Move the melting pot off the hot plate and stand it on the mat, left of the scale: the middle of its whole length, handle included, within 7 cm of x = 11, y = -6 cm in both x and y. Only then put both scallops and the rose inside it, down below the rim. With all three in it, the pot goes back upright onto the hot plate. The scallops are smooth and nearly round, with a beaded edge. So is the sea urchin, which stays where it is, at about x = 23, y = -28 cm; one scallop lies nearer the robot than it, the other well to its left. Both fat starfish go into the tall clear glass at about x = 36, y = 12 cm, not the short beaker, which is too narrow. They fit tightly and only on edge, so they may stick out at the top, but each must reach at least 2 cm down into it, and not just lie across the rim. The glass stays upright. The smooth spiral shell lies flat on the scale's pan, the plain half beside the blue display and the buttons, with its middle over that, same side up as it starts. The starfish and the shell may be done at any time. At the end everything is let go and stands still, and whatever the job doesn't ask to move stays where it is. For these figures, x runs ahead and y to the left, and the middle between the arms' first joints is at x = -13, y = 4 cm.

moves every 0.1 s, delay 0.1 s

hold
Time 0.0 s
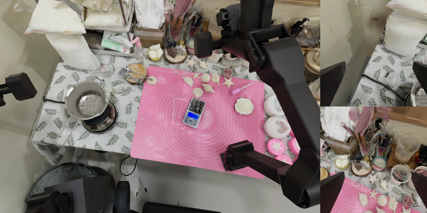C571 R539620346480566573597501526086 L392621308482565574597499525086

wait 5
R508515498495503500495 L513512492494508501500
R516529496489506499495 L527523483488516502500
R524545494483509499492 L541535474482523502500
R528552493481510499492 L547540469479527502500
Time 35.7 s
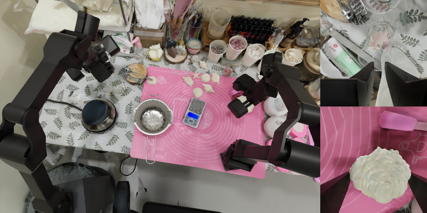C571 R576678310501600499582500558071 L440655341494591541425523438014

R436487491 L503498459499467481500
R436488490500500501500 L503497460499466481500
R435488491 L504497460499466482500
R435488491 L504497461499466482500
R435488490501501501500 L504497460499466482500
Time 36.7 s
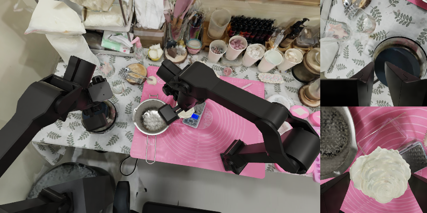C571 R512666300501600500582499558071 L443650302501593537548532418014

R439493491 L504496461497466482500
R442497492 L504497460497466482500
R463516495 L504496460497466483500
R482531498 L503496459496465483500
R496541500 L503497465497471486500
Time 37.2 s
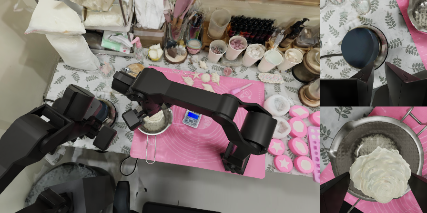C571 R490670297502600500582499557071 L446647282505593536592510461014

R498540500 L502498471498476488500
R500531500 L500499484499487494500
R500521500 L500499495499496498500
R500509500
R501504499
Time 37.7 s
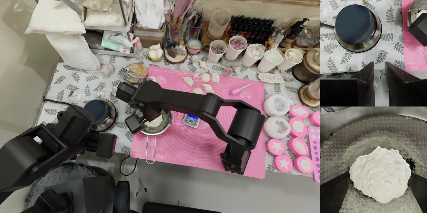C571 R490684297502600500582499557071 L446646275507593536598500481014

hold
hold
R500500500500500501514
R500500500500500501509
hold
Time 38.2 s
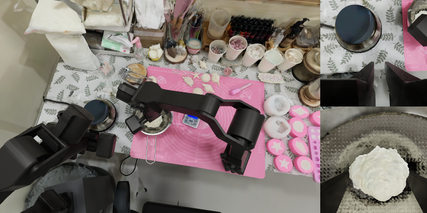C571 R490684297501600500582499557085 L446646275507593536598500481014

R500500500499500500495
R500499501500500500505
hold
hold
hold
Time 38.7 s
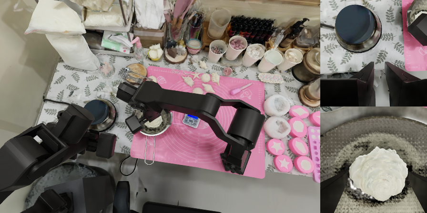C571 R490683297501600500582499557079 L446646275507593536598500481014

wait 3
R500485499
R501469499
R501454501499500501500
R502449502
R519464513500511501500
R537482523500520500500
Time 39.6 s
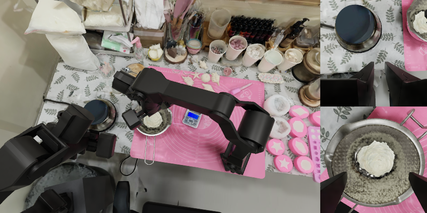C571 R492664298500600499584500554079 L446646275507593536598500481014

R549504531499527500500
R551514533500529500500
R553520534500530500500
R553519535500529500500
R554519534500529500500
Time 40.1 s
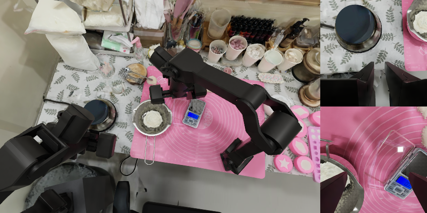C571 R517670315500600498600500507079 L446646275507593536598500481014

R553518534500529500500
R543515528500524500500
R535512522500519500500
R518506511500510500500
R506502504500504500500
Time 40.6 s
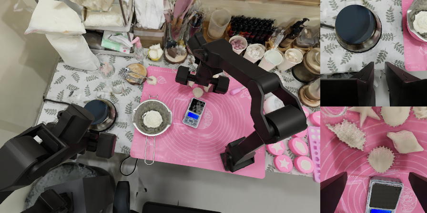C571 R537677328500600499595500470079 L446646275507593536598500481014

hold
hold
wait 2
R501510501500500500495
R502520502501499499495
R502523501500499499492
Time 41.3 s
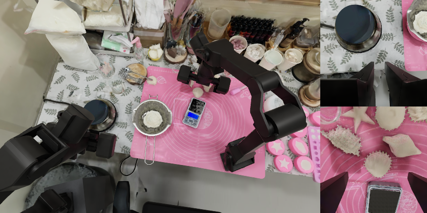C571 R537681328500600499595500470071 L446646275507593536598500481014

R500518500500500500492
R500512500500500500495
R500508500
R500505500500500500494
R500504500500500500495
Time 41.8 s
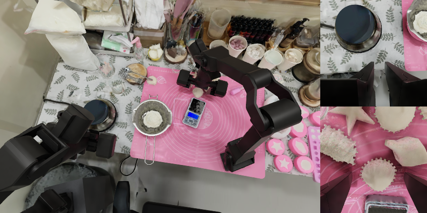C571 R537686328500600499596499471063 L446646275507593536598500481014

R500503500
R500504499
R500502499
hold
R500502499
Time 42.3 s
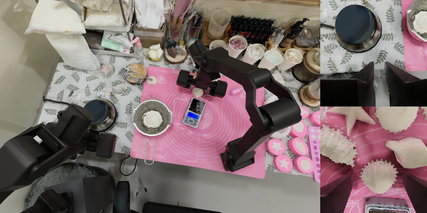C571 R537687328500600500596500471062 L446646275507593536598500481014

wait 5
R500501499500500500495
R500501499500500500495
R501501499499500500492
R500498500500500500492
R500499499500500500495
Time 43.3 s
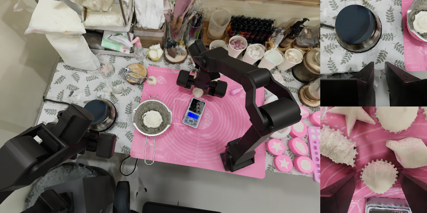C571 R537687328500600499596500470048 L446646275507593536598500481014

R500500499500500500492
R500500500500500500495
R501500500500500500492
R500500500500500500492
R500500499500500500495
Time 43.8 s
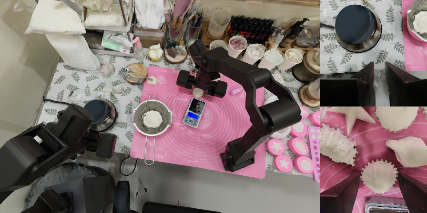C571 R537687328500600499596500471046 L446646275507593536598500481014

R500500500500500500495
R500500500500500500506
hold
R498485498500498500500
R496470496
R482464485500490500500
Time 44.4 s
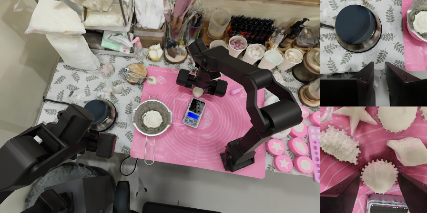C571 R536681327500600499596500472046 L446646275507593536598500481014

R469467475500482500500
R457473466500475500500
R454478462500472500500
R452481460500471500500
R451481460500471500500
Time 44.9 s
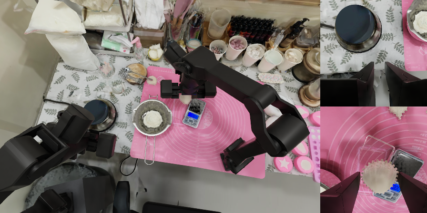C571 R516668311500600499599500513046 L446646275507593536598500481014

R451481460500471500500
R451481460500471500500
R459497467500476500500
R467513474500481500500
R483530487500490499500
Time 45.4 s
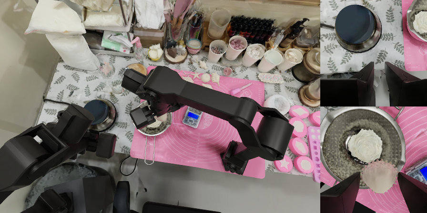C571 R495665293501600499584500554046 L446646275507593536598500481014

R493536495500496500500
R500531500
R500521500
R500509500
R501503500
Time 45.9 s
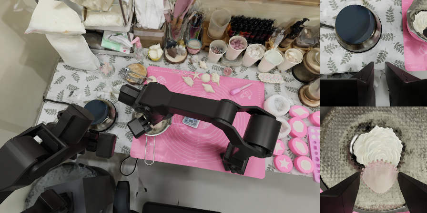C571 R493677292501600499582500557046 L446646275507593536598500481014

hold
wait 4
R500501499500500500514
R500500500500500500513
R500500500500500500508
hold
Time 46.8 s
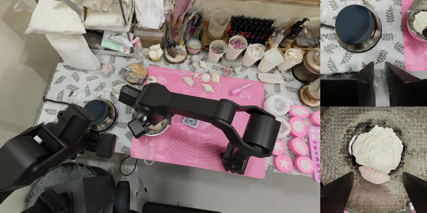C571 R493677292501600499582500557055 L446646275507593536598500481014

hold
hold
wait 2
R500485500
R501470500
R499464516501493500500
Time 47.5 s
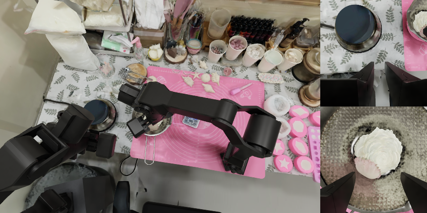C571 R493671292500600499582500557058 L446646275507593536598500481014

R497467531501486499500
R495484550501478499500
R494500559501473499500
R494508565501471500500
R493507565501472500500
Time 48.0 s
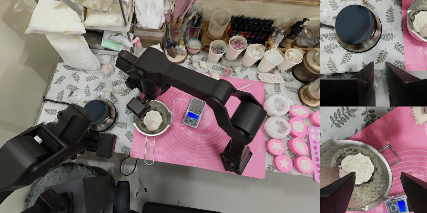C571 R490666316501600500555500583058 L446646275507593536598500481014

R493509563501473499500
R493512562501472499500
R496521544501480499500
R497528527501488500500
R498520511500496500500
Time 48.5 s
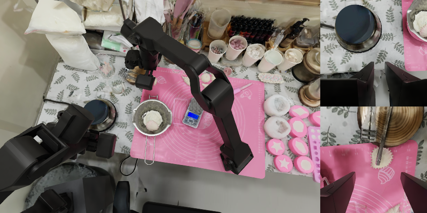C571 R488675341501600501522499598058 L446646275507593536598500481014

R499507504
hold
hold
hold
hold
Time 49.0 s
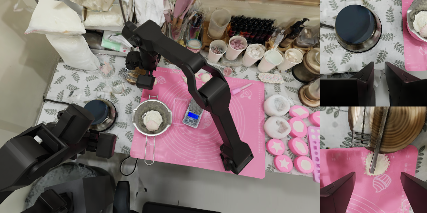C571 R488677342501600500519499598058 L446646275507593536598500481014

R499509500
R500520501
R500522501
R500519501
R500512500
R501509500
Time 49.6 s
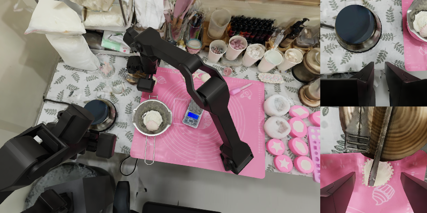C571 R487685342501600501519499598058 L446646275507593536598500481014

R501506500
R500504500
R500503500
R500503500
R501502500
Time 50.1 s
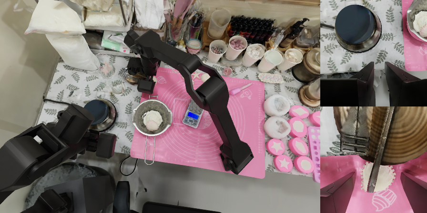C571 R487687342501600501519499598058 L446646275507593536598500481014

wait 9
R500501499500500500495
R500501499500500500495
R501501500500500499492
R500500500500500500492
R500500500500500500495
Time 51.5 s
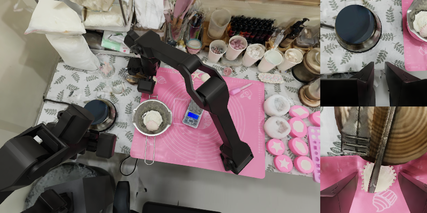C571 R487687342501600500519499598044 L446646275507593536598500481014

R500501500500500500492
R500501500500500500492
R500501500500500500492
R501501500500500500492
R500500500500500500495
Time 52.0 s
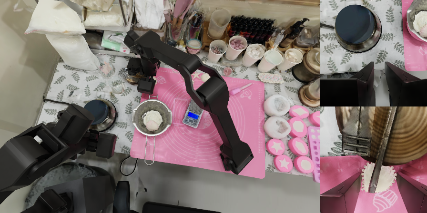C571 R487687341500600501519499598042 L446646275507593536598500481014

R500500500500500500495
R500500501500500500506
hold
R505499500
R510498499
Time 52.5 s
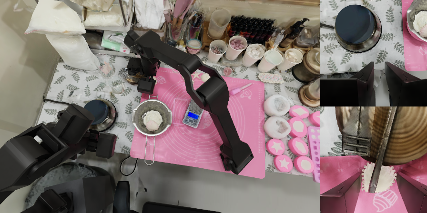C571 R487687341500600500519500598042 L446646275507593536598500481014

R518499498
R524500498
R521489498
R514477499
R506465497500501500500
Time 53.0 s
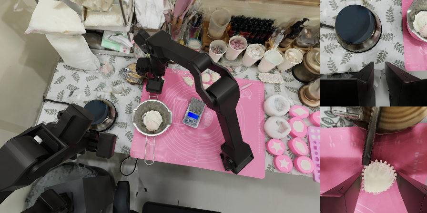C571 R496683341501600500520500598042 L446646275507593536598500481014

R503461496
R498463485500508500500
R494467474500514500500
R486478457500523501500
R482487446500529501500
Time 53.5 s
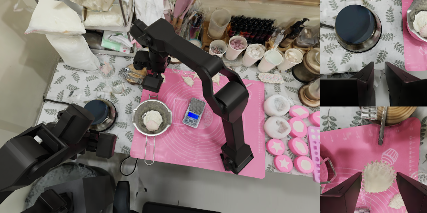C571 R495667331501600500536500593042 L446646275507593536598500481014

R480493439499533501500
R480493440499533501500
R482501447499530501500
R484509454500526501500
R491522474500515501500
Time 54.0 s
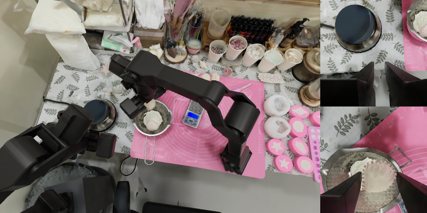C571 R486667303502600499579499562042 L446646275507593536598500481014

R496531489500507501500
R499527499
R499518499
R499507500
hold
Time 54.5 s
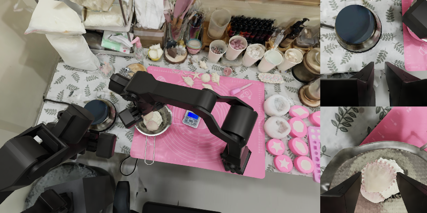C571 R485678300501600499582499557042 L446646275507593536598500481014

hold
hold
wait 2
R499499500500500500514 L513507499500498500540
R500499500500500500513 L526512499500497500540
R500486500500500500508 L539519499500495499535
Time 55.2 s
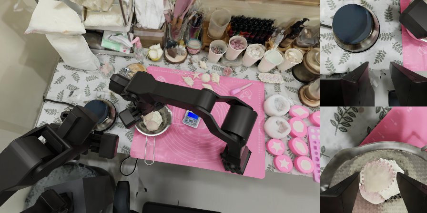C571 R485677301501600499582500557059 L451649274506593536599500483049

R501473500 L547522500500494499513
R510464505500498500500 L551524499500495500500
R520464509501497500500 L552523499499495500500
R535483518501495500500 L551523499499495499500
R547502524500493499500 L550523500500494499500
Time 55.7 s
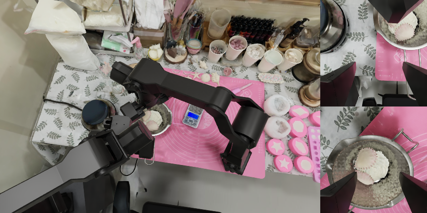C571 R492663304501600500581500559054 L476661274503593536600500491061

R554513527500492499500 L541519500500495499500
R553512526501492500500 L532514500500496500500
R553512526501493500500 L516507500
R553512527500493499500 L505503500
R553512527500492499500
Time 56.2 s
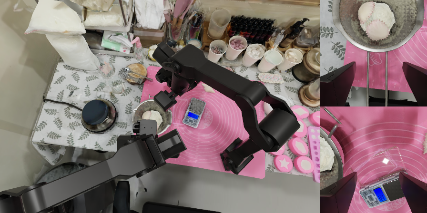C571 R519670318501600500572500569054 L489667274501593537600500497061

R553513526500492499500
R553512525500492499500
R552512525500492499500
R542510521500493499500
R533508517500495500500
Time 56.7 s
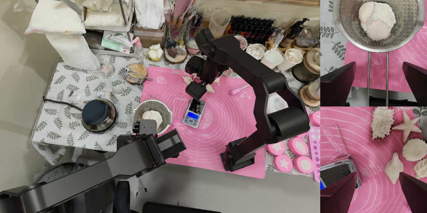C571 R544675330501600500562500578054 L489667274501593537600500497061

R516503508
R506501503
hold
hold
hold
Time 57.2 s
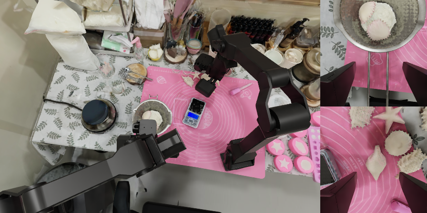C571 R548676333501600500560500580054 L489667274501593537600500497061

R499511500500501500495 L495500503500508500491
R498521500500501500495 L489501504501516500491
R499523500 L483501507501523500500
R500519501 L481501507501527500505
R500513500 L481503507501527501500
R500509499 L483504506501526501500
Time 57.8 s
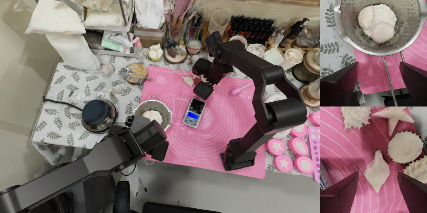C571 R548685333501600500561500579049 L481668277514593533592500460053

R499505500 L489511505501516500500
R499504499 L495517503501508499500
R499503499 L499520500
R500503500 L500519500
R500502500 L500515501
